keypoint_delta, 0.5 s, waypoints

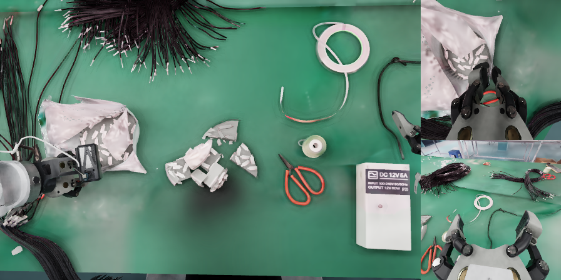R 348 699 156, -24 25 94, 97 0 25, 120. L -296 832 41, 48 86 17, 17 10 -98, 6. Camera 874, -5 99 13, 100 5 0

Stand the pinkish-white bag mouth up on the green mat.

L500503499499500504501501492
